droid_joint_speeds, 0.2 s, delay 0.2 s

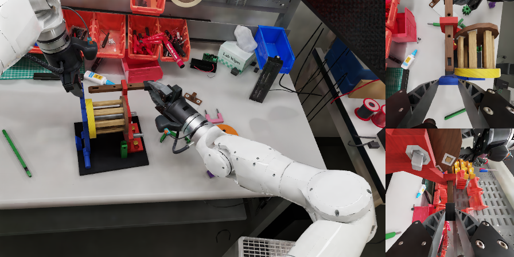R joints 17 -49 -48 -91 11 -5 -37, 631 -21 177, 69 72 1, 1 -1 100, 18. L joints -32 -75 55 -36 -67 23 -86, 580 172 185, 6 -22 -97, -96 -28 1, 34. Camera -15 -8 858, 60 -15 -79, 0 -98 18

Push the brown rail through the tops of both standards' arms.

[-0.02, -0.03, 0.01, -0.01, 0.01, 0.04, -0.01, 1.00, 0.00, 0.00, 0.00, 0.00, 0.00, 0.00, 0.00, 1.00]
